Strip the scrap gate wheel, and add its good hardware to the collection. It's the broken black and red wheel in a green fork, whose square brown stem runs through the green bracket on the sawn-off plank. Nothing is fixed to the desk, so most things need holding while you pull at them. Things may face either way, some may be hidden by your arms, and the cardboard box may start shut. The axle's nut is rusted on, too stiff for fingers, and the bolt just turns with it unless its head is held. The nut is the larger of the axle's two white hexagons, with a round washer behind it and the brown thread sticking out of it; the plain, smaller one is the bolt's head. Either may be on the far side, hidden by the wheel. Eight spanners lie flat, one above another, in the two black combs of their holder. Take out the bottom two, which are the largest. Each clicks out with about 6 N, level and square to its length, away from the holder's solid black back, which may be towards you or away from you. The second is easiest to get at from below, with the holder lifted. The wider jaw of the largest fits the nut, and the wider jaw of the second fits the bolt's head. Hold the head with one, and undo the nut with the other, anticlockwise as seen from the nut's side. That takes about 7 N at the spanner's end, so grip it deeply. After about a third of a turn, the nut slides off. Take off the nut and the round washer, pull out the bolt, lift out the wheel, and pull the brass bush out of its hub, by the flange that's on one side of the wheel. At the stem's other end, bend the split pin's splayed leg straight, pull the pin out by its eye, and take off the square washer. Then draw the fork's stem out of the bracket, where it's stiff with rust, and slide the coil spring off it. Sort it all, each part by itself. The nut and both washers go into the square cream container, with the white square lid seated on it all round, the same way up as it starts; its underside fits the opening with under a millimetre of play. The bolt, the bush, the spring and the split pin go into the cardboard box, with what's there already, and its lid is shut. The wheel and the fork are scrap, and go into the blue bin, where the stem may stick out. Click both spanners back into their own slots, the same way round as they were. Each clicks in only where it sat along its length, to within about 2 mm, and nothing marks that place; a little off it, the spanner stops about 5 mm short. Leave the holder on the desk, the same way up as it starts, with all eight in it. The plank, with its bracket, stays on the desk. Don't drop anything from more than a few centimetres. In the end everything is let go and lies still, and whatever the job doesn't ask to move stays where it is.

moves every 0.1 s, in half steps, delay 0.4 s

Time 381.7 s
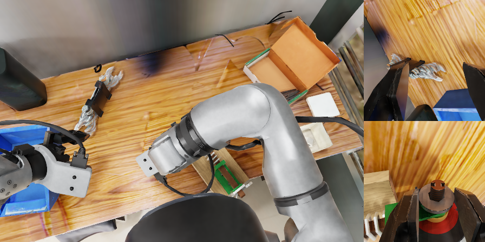C572 R498665291507594534443476578036e522590283 L455639281537584540468552421055e431594216

R490476491
R492466498
R495464497
R497470495
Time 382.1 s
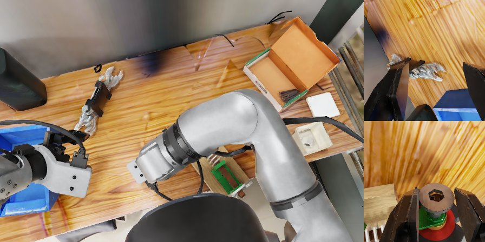C572 R494665287507594534443476578036e519590281 L455639281537584540468552421055e431594216

R507472496
R515472498498500499490
R521470499496498499490
R521472497
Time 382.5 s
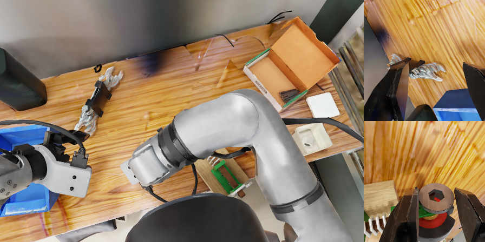C572 R492660287507594534443476578036e518587280 L455639281537584540468552421055e431594216

R521472499498496499490e522464496
R518470501498494499490e522464494
R517478498
R525492498495496497490
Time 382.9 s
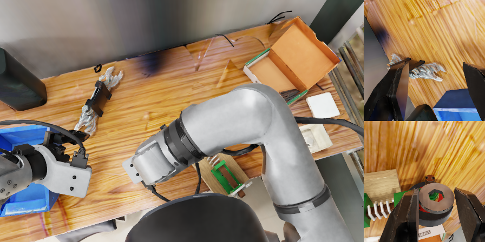C572 R494655287507594533443477579036e521583280 L455639281537584540468552421055e431594216

R528498503
R534500505498494499490
R536502504496494499490
R536502504496494499490
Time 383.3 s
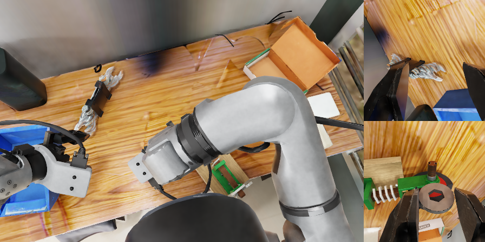C572 R497650286507595531441479578036e525577280 L455639281537584540468552421055e431594216

R537504502494494498490
R537506502494492498490
R537506502494492498490
R527506501496494499490
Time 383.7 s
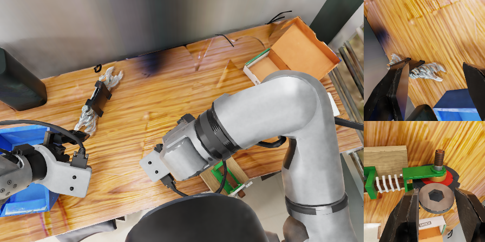C572 R503650287506595530439480576036e530576281 L455639281537584540468552421055e431594216

R527506499496494499490
R531506500496494499490
R537504502496494499490
R537504502495494497490
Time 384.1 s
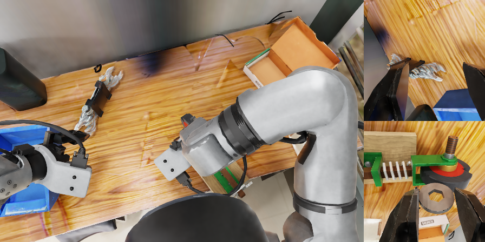C572 R509649287505596527436482574036e537575282 L455639281537584540468552421055e431594216

R537504502495494497490
R535504501497492497490
R535504501496492499490
R537504502496492499490
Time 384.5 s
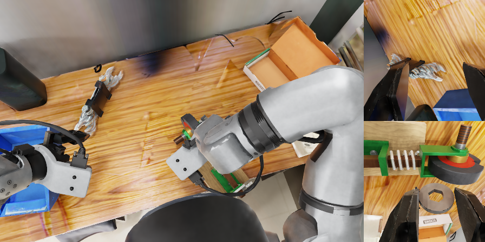C572 R514650287504597525434484573035e543574282 L455639281537584540468552421055e431594216

R527504501496494499490
R527504499497492497490
R529504500497492497490e524490486
R536502504496494499490e532490480
